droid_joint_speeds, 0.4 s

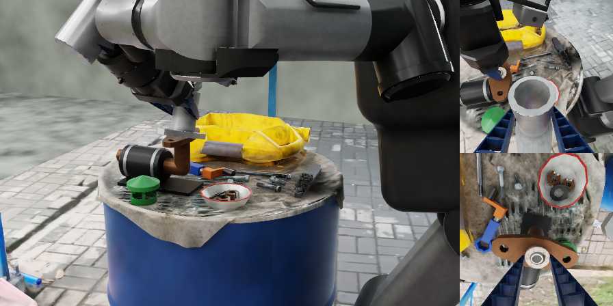R joints -111 -26 90 -52 70 -82 -59, 475 9 146, 4 3 -100, -32 95 2, 36. L joints -74 74 -61 -85 -39 -71 -13, 398 122 203, -7 -76 -64, -100 10 0, 47. Camera -121 973 430, 42 -86 -29, -90 -44 0

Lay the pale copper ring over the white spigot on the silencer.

[-0.06, 0.00, 0.14, 0.00, -0.13, 0.07, -0.02, 0.75, 0.00, 0.00, 0.00, 0.00, 0.00, 0.00, 0.00, 0.98]
